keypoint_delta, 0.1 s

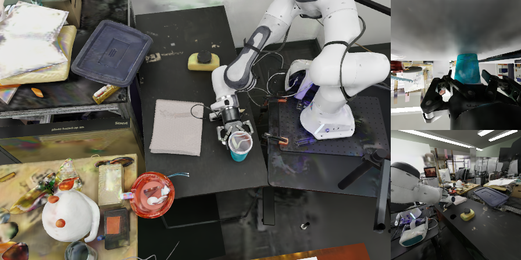R 173 1199 543, 21 36 -91, 97 -1 22, 88. Camera 1252, 0 89 46, 100 0 0

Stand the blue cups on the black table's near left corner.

R501497500499498499499499499
